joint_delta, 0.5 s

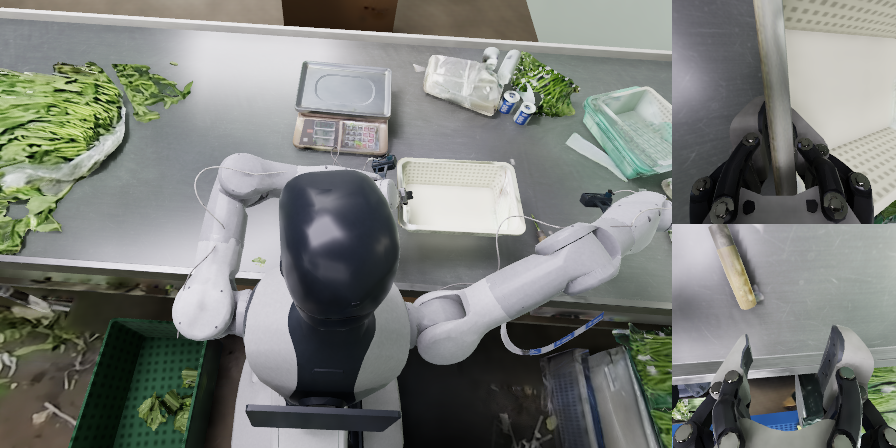R joints -117 47 43 -59 50 -46 43, 301 -736 128, 17 -11 -98, -3 -99 10, 63. L joints -12 -93 11 -89 -95 46 22, 422 -206 135, 49 -45 -75, -4 -87 49, 7. Camera -193 -9 1117, 46 0 -89, 5 -100 2

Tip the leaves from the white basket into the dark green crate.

R500500500500500500500501 L493483511501491497513493
